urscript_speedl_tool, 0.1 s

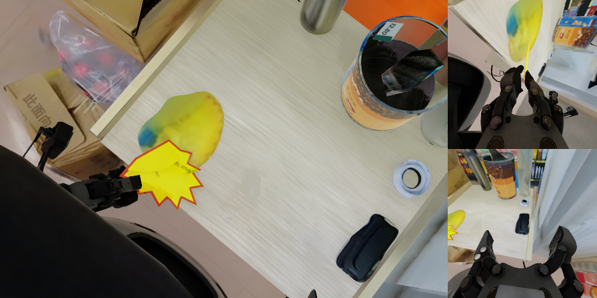R 185 880 -95, 49 26 83, 86 -2 -51, 121. L -144 967 96, 77 56 29, 52 -83 20, 2. Camera 1023, 0 99 15, 100 0 0

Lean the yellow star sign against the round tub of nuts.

speedl(in_tool([0.000, 0.000, 0.000, 0.00, 0.00, 0.00]), a=5) # right
rq_move(0) # right
speedl(in_tool([0.012, 0.105, -0.020, 0.00, 0.00, 0.00]), a=5) # left
rq_move(255) # left
